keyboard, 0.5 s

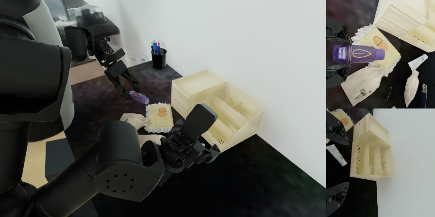R 116 491 466, 48 48 74, 71 29 -65, 80. L -130 625 840, 54 80 -25, -64 21 -74, 40. Camera 716, 0 64 77, 100 0 0

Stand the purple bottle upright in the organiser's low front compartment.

R> a26 f16 w36 i10 e1 j7 x14 L> d37 r25 s27 i1 e2 l8 x40
